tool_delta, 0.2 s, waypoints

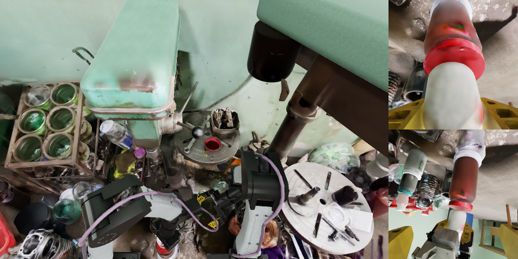R 62 835 244, -70 66 -25, 50 21 -84, 83. L -102 846 144, -24 94 -25, 71 0 -70, 46. Camera 1175, 2 77 63, 100 -2 0

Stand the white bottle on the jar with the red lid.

R500500500500500500501 L498500505500500500496
